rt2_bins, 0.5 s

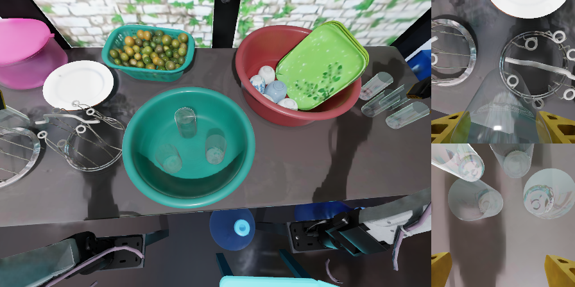R 341 -637 161, 39 -13 -91, -63 -76 -15, 74. L 275 431 292, 32 17 -93, 27 -96 -8, 51. Camera 65 29 570, 39 -7 -92, -7 -100 4

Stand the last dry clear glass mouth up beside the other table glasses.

0 122 170 134 163 127 128 54 123 81 127 95 108 126 148
